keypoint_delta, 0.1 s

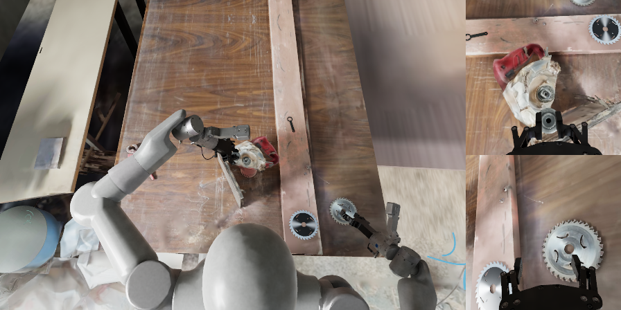R 470 1096 191, -29 65 70, 89 46 -6, 70. L 7 931 390, 57 82 2, 3 0 -100, 19. Camera 1187, 0 92 38, 100 0 0

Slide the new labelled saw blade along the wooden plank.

R476491510480523464498494510 L500500500500500510500500491
